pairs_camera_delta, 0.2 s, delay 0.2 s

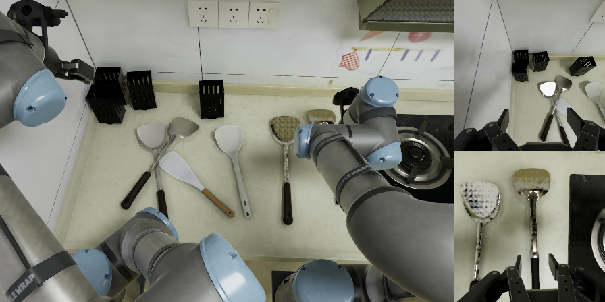R 329 -14 1055, -1 37 93, 100 -4 2, 47. L -349 -157 783, 2 7 100, 100 2 -2, 88. Camera 994, 0 -53 -85

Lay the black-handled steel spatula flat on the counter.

R: position x=+2 y=-7 z=+54 grip=+1
